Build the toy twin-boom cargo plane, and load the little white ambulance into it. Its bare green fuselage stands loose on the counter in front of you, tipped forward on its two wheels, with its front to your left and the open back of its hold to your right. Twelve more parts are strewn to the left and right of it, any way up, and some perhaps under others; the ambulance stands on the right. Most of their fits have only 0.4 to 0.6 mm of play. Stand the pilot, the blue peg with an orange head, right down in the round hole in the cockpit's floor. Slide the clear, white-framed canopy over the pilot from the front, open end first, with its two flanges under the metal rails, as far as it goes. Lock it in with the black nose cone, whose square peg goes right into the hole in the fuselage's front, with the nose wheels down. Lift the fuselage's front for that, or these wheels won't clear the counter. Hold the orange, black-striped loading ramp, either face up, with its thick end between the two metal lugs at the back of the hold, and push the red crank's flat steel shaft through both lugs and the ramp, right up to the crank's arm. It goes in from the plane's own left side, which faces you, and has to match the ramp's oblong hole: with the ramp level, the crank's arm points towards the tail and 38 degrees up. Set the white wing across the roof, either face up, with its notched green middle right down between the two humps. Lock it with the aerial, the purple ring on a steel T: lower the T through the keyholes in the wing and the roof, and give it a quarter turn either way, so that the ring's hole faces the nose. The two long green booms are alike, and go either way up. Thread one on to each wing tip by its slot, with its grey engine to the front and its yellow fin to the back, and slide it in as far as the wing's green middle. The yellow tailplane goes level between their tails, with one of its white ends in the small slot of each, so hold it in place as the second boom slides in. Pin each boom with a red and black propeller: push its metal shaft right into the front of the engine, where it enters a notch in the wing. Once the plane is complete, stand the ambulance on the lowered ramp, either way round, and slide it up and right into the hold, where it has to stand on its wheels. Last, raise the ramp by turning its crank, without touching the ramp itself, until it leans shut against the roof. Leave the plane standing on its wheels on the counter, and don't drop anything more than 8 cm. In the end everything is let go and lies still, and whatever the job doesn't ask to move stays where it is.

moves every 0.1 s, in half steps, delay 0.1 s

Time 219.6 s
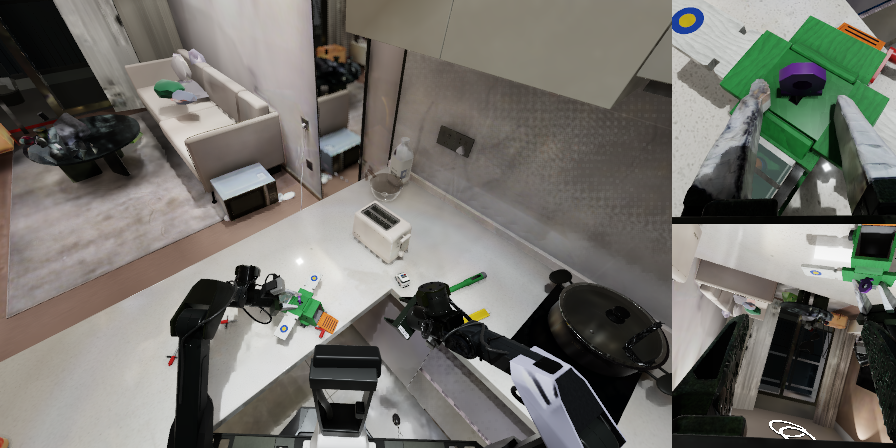C546 R538684349458567561431520430066 L465722377585550519518507402044

L514492497
L512492499
L508492500
L498490500
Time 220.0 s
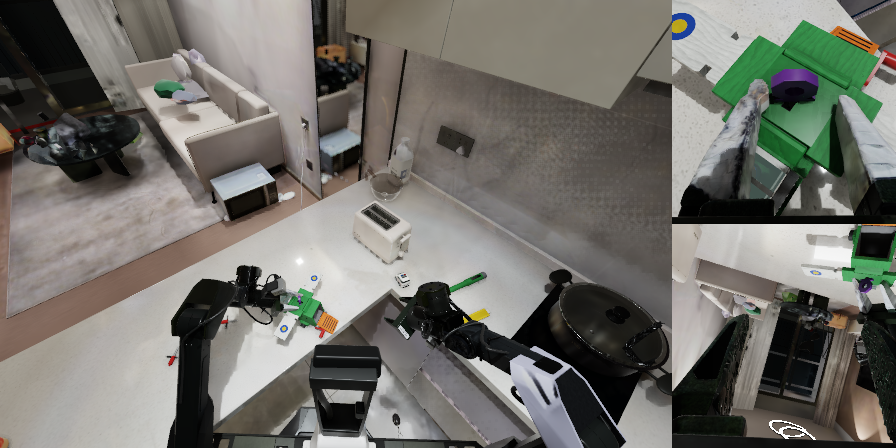C546 R538684349458567561431520430066 L466722376586549517516506402045

L490486499
L478472497500496500500
L468458498500490502500
L476448499498472506500
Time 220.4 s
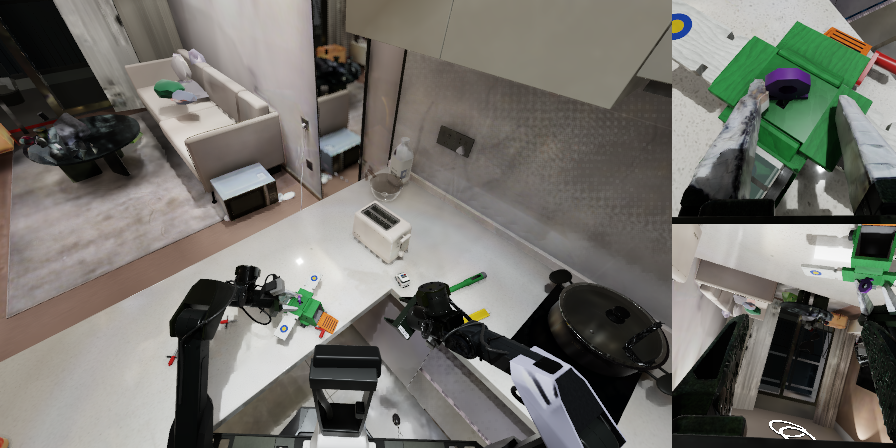C546 R538684349458567561431520430066 L465719375586549517517505402045

L490450499492456508500
L506458494493444510500
L515468491493438512500
L519484487491438513500
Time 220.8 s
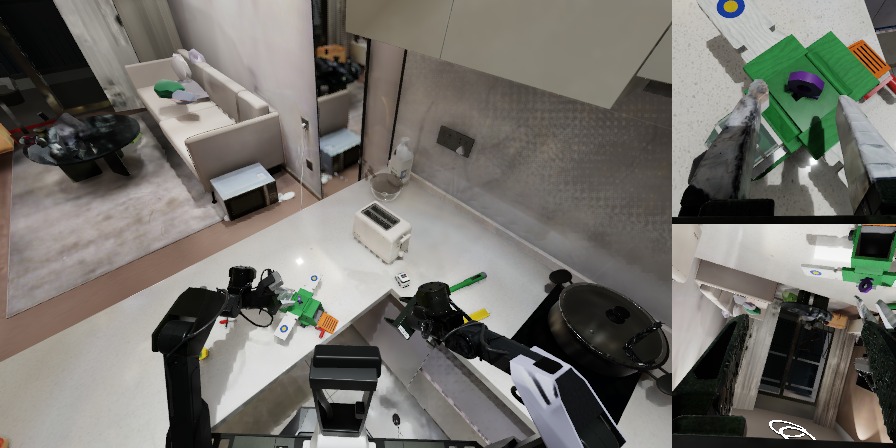C546 R538684349458567561431520430066 L462713376571557541550500414045

L521494487489438513500
L521508487489442511500
L521512489491448511500
L517514491494464508500
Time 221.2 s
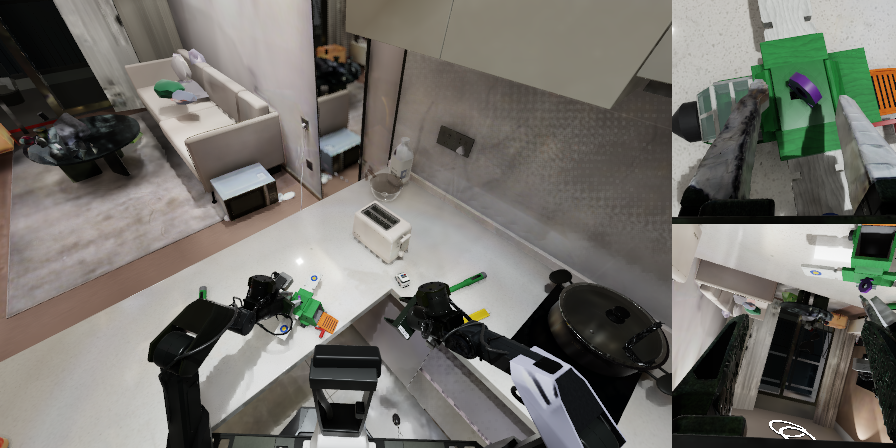C546 R538684349458567561431520430066 L464714375541567562584500445045

L515510491496480504500
L508506498498490502500
hold
hold
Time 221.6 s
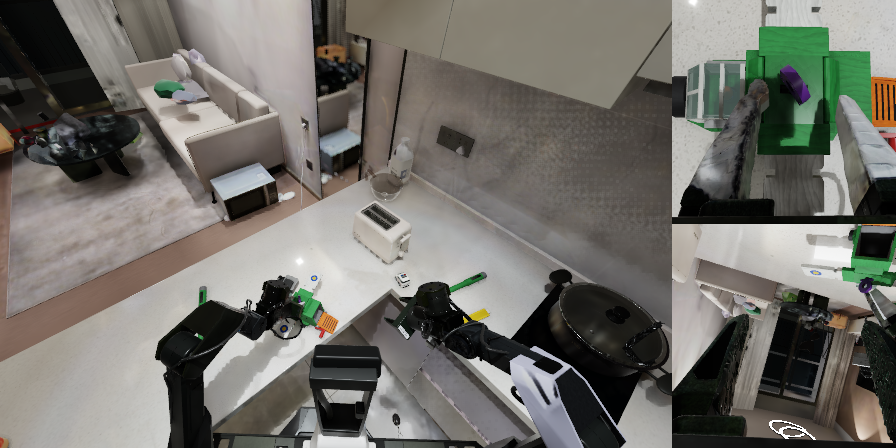C546 R538684349458567561431520430066 L466716373530570565591501458045

hold
hold
L500502506
L501506510
L503516516
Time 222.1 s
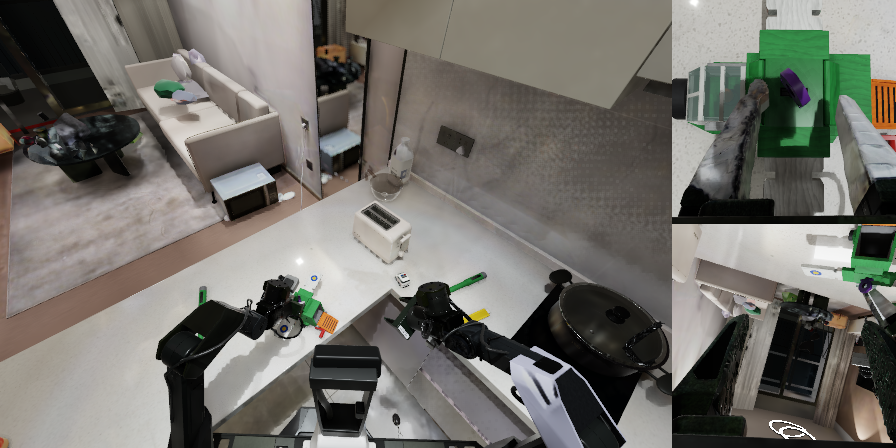C546 R538684349458567561431520430066 L466716374529570565591501458045

L505520520
L507522520
L507520520
L503514516
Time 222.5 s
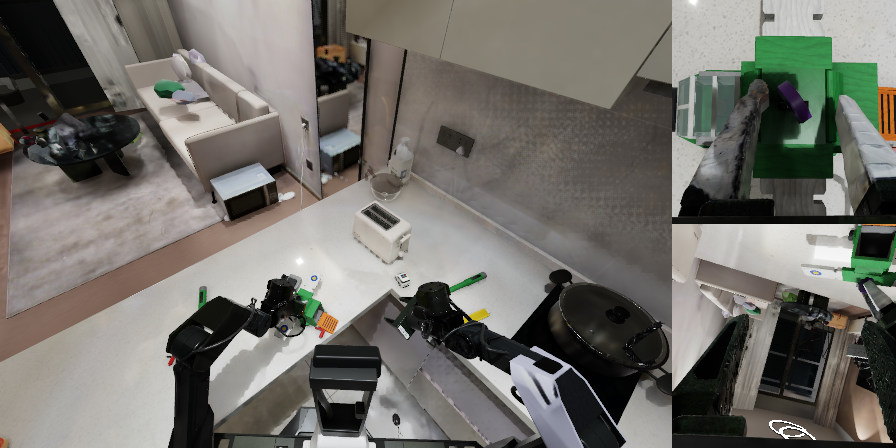C546 R538684349458567561431520430066 L468720377529570565591501458045

L501510514
L498504508
L498500506
L498498504
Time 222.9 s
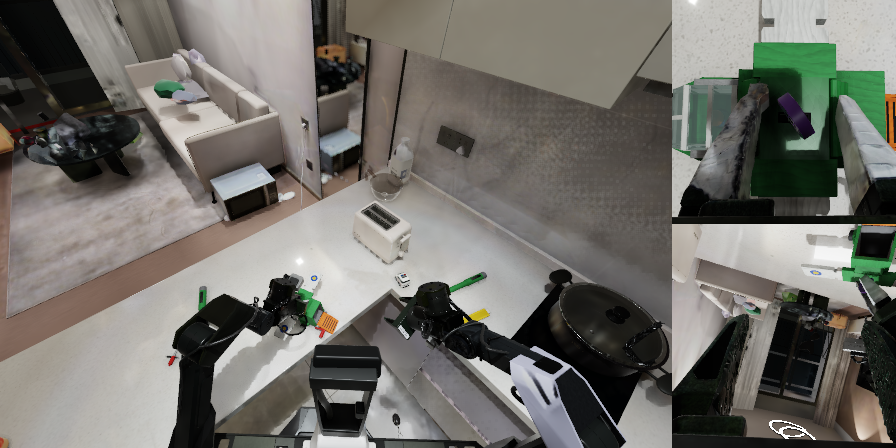C546 R538684349458567561431520430066 L469721378529570565591501458045

hold
hold
hold
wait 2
L500500500500500500460
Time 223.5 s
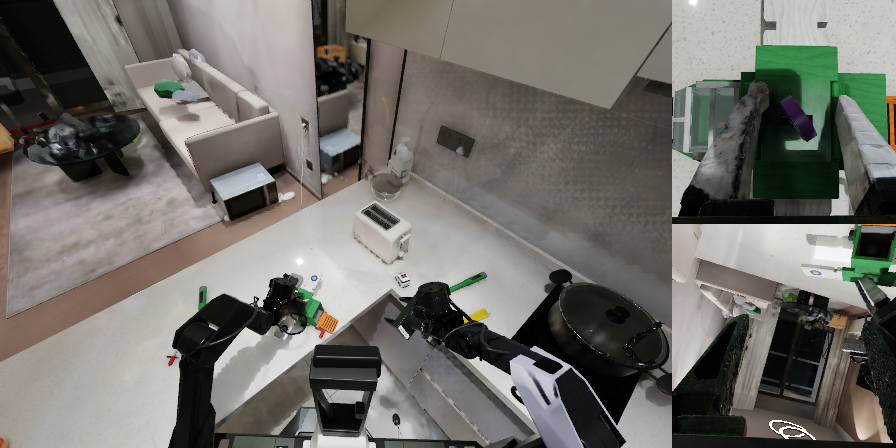C546 R538684349458567561431520430066 L468721379529570565591501458045

L500500500500500500460
L500500500500500500473
L498500500500500500493
hold
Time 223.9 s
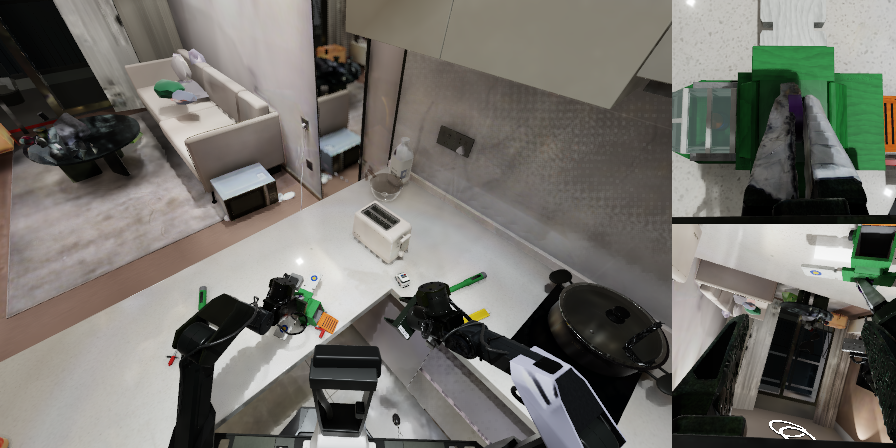C546 R538684349458567561431520430066 L469721378530570565590501457007

hold
hold
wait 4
R511508509498498494478 L498500502500500500520
R519514517495496486478 L498500502500500500520
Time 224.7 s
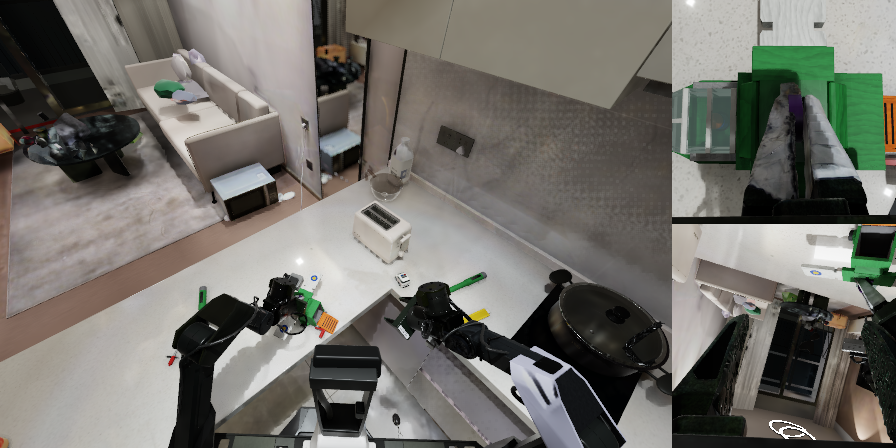C546 R538684349458567561431521430062 L469721379530570565590501457009

R548534535490490471486 L500496494500502500513
R569552548485484457500 L501492486
R592570563481484445500 L495476478
R598578568478484441500 L492462472
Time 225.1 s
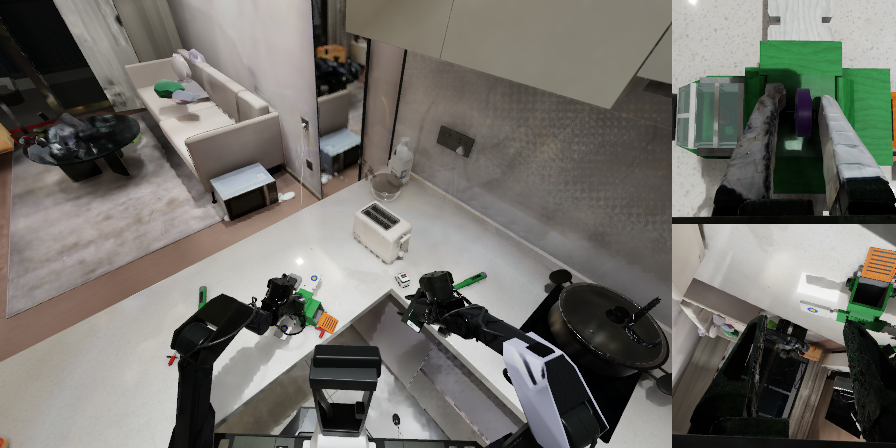C546 R548689355469578554446532422044 L467721378529570565591501458025

R600584570476484441500 L473446476502496500500
R600586568476482441500 L457440479502492500500
R600588566476482441500 L429436482502484500500
R598590564476482441500 L411434485502478500500
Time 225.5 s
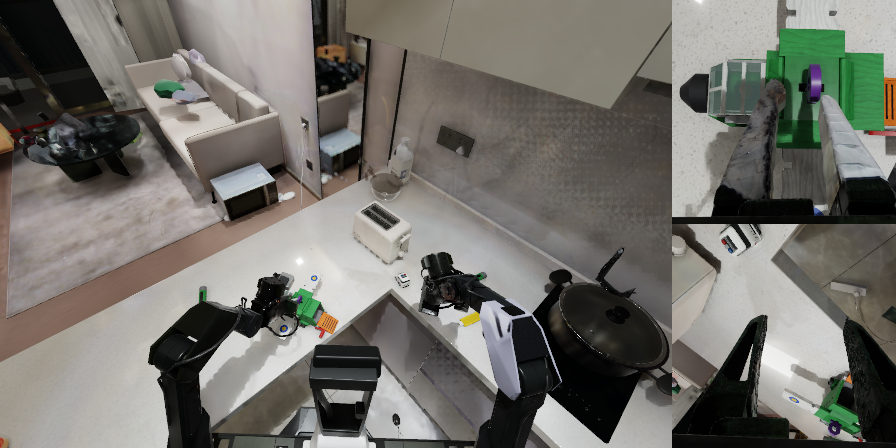C546 R567700367498591542474540412044 L461712374527570566592502461025

R598590564474482441500 L401434486502476500500
R596590562474480441500 L401432488502476500500
R596592564476480441500 L401434486502476502500
R596592562477482443500 L401434488502476502500
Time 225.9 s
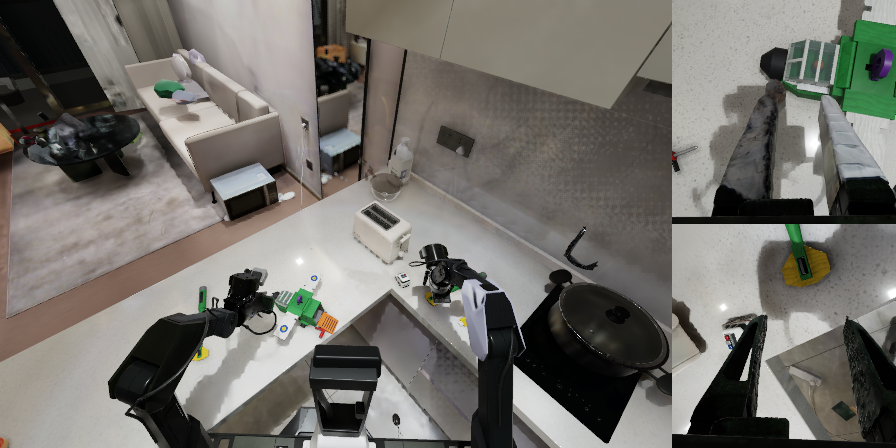C546 R586712380531589533504534406044 L442701371514571569597504476025

R596592562479482443500 L407434489504478500500
R596592562479480443500 L411438491504480500500
R590590557479482447500 L437454492504486500500
R585588551481484449500 L460468496502490500500
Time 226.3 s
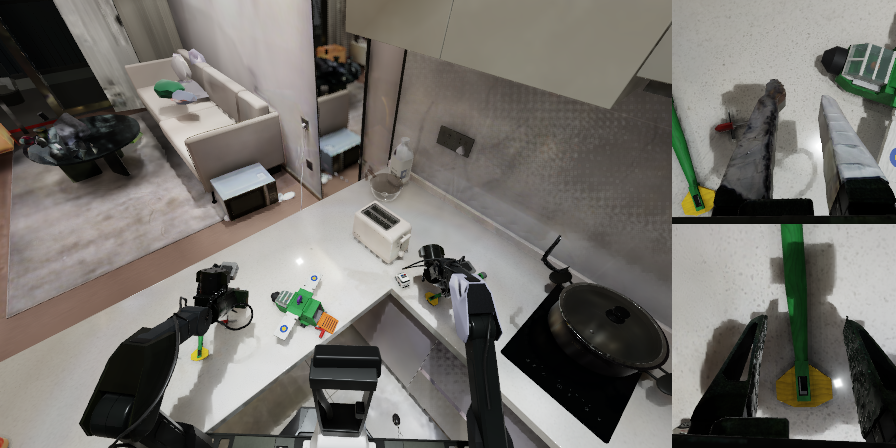C546 R604724392560574530529515405044 L424690369503570571599505490025

R560572534486488465500 L486486497
R539556520491494481500 L498494500
R518530507495498490500 L504496500
R508512506 L504496500
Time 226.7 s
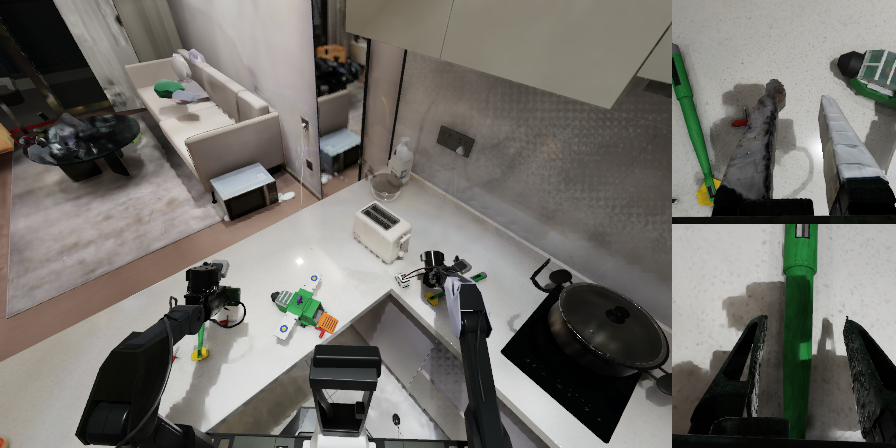C546 R615734398573562529538499407044 L420688368501570571600505494025

R500504502 L504498498
R500502500 L504498498
L504498500
hold
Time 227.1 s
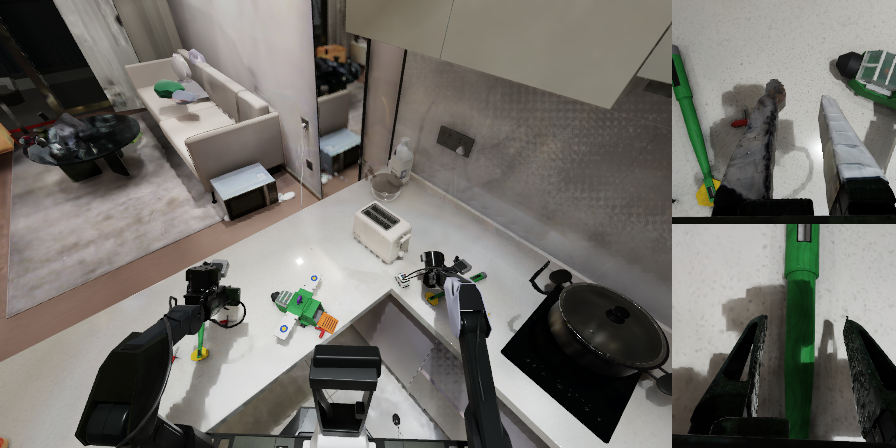C546 R615735399573561530538500407044 L420687368501570571600505494025

hold
hold
R504510502
R510518501502498502500
R522530503504498504500
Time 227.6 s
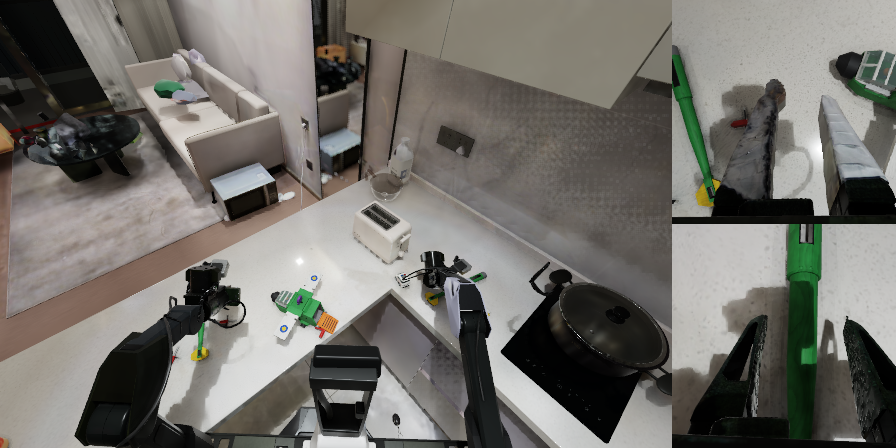C546 R616735400573561531538500408044 L420687368501570572600505494025

R534536504506500502500
R537530508
R531528508
R520524505
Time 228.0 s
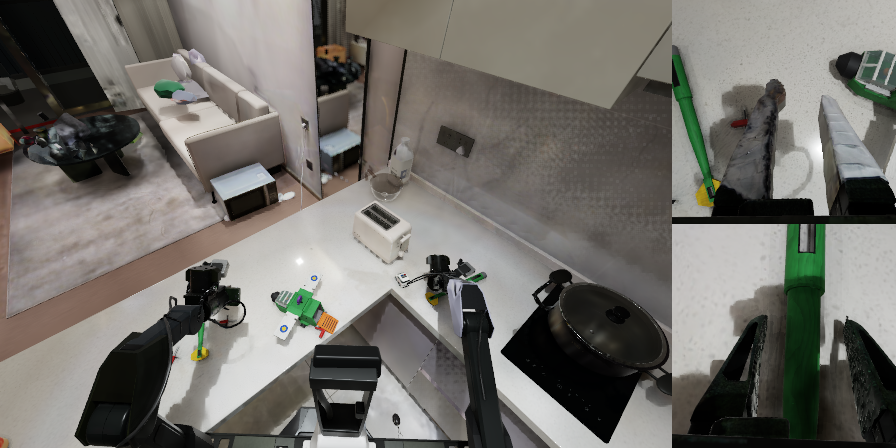C546 R621740401573560533539503408044 L420687368501570572600505494025

R514516505
R508510502
R504504502
hold
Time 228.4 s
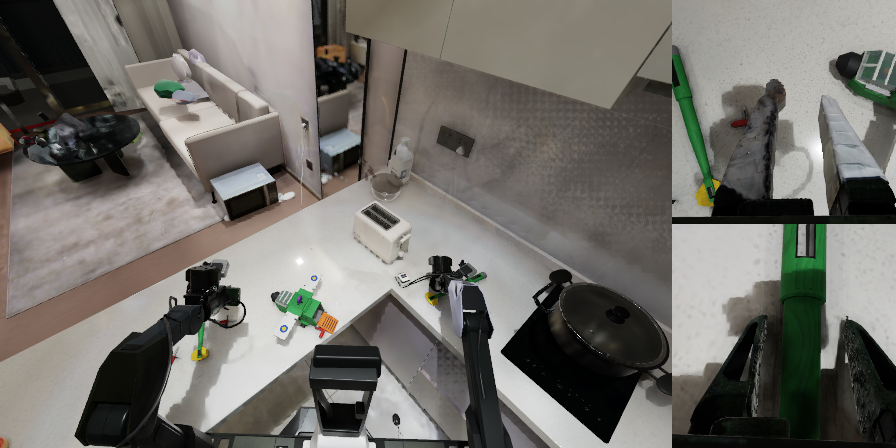C546 R623743402573560532538503408044 L420687368501570572600505494025

hold
R500502500500500502466
R500500500500500502466
R500500500502500502478
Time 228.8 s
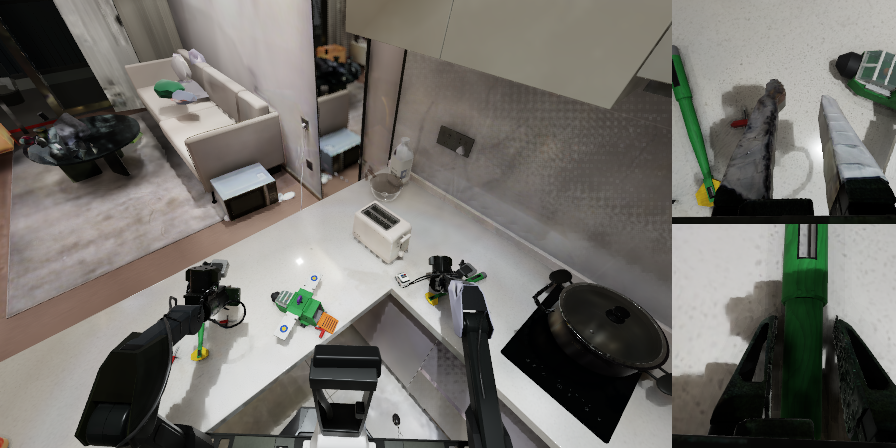C546 R623743402573560533539503408026 L420687368501570572600505494025

R502500500500500500490
R500500500500500500489
R500500500500500500489
R500500498
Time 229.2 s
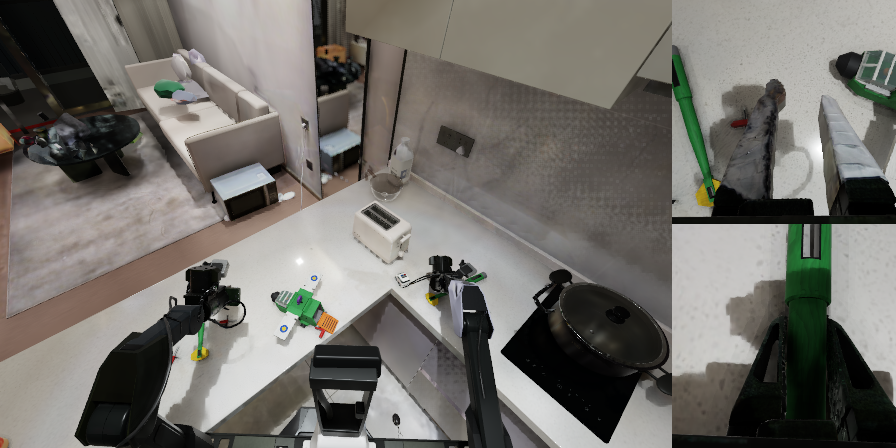C546 R623743402573560533539504408021 L420687368501570572600505494025

hold
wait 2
R500494498 L510500499498498494518
R498486496 L520502501493496488518
R476470495506496508490 L544504505484494473511
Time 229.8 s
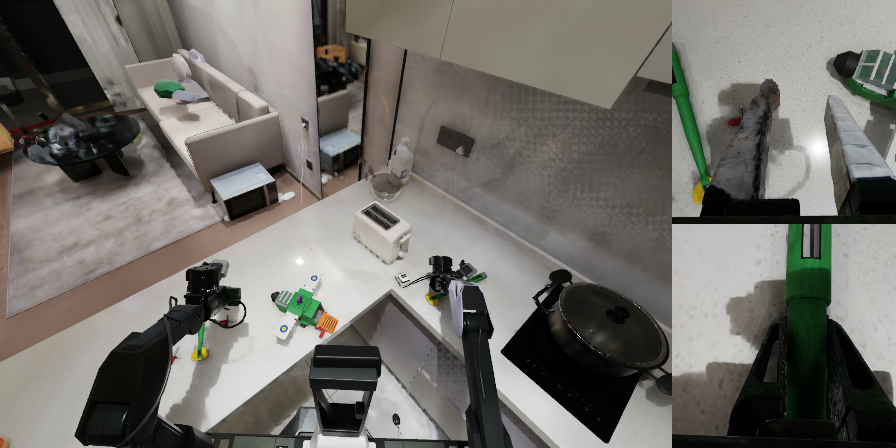C546 R623743402573560533539504408021 L421687368502571571600502495037

R456454497513492513490 L565508508476492461500
R419444493525482521490 L579512511469490456500
R387440493534476528490 L583512513469488452500
R365440482534472534490 L585512513469488450500
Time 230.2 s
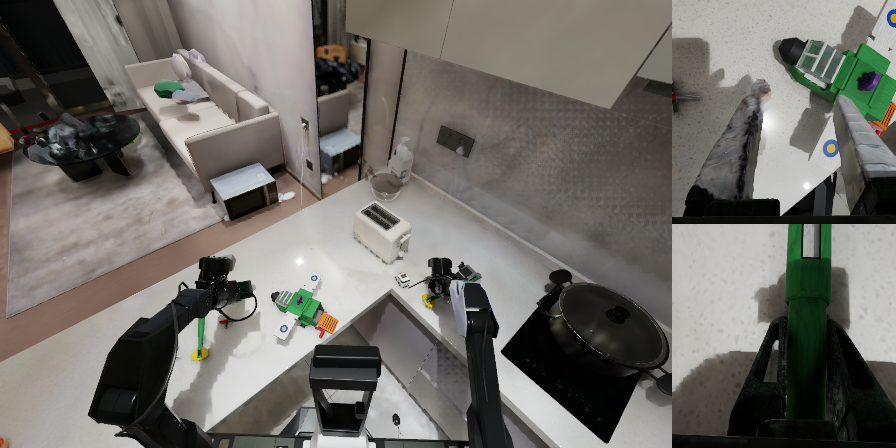C546 R614740399563565543544516412021 L434688369519579559596473505043

R361436482534470538490 L585512511467488450500
R359438480532468538490 L585512511467490452500
R360440478532468538490 L585512513467490452500
R360444476530466540490 L581516513469488456500
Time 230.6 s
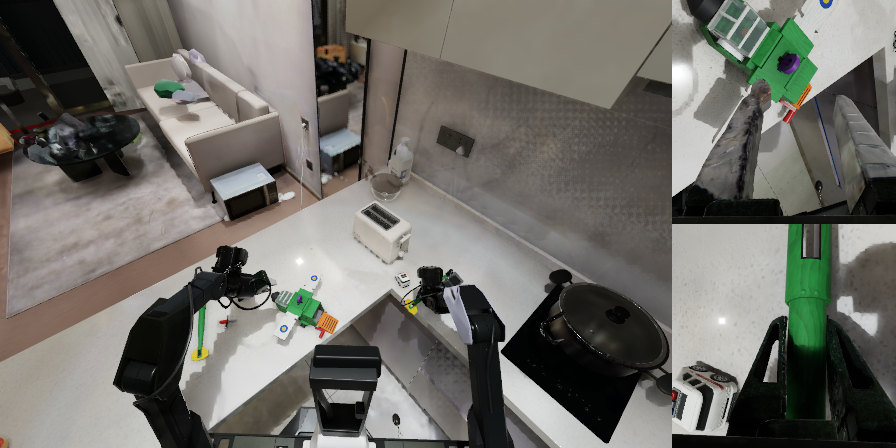C546 R588733395534567565551545427021 L450690371543579544579444523043

R360448474526466541490 L577520513474490459500
R362450476524466539490 L565530516482494473500
R360452476524464539490 L551538517491498485500
R360458472520462539490 L535532512496500494500
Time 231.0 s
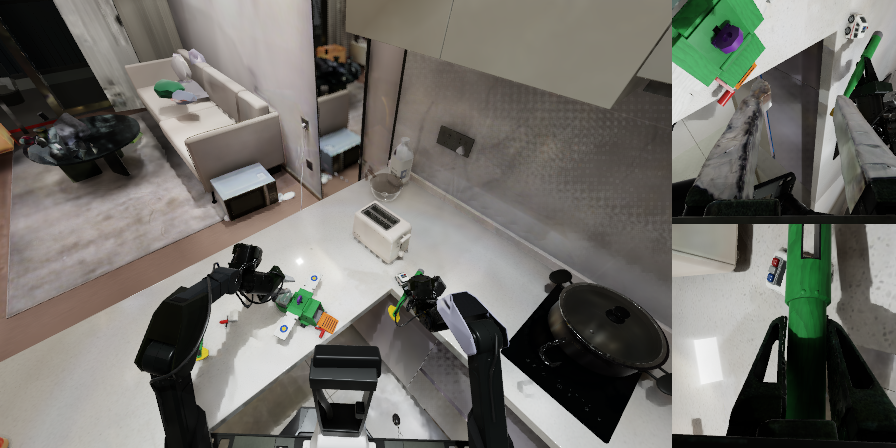C546 R562725391499560580549570448021 L464694374559572535562431538043

R360464470516462539490 L520524507
R360464470516460539490 L508512506
R360464472516458537490 L502506504
R362468472512458535490
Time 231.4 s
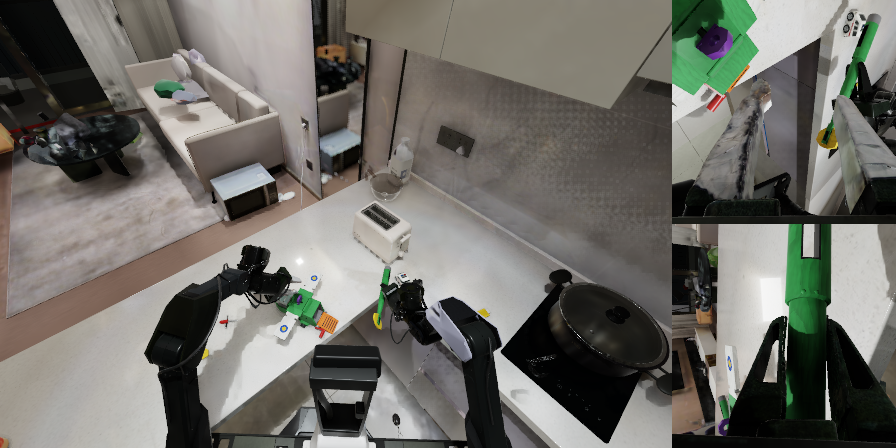C546 R536717386463545581538587469021 L468697375561572534560431539043

R360470472510458535490
R358470472510456533490
R358470470510454533490
R360472468508454532490
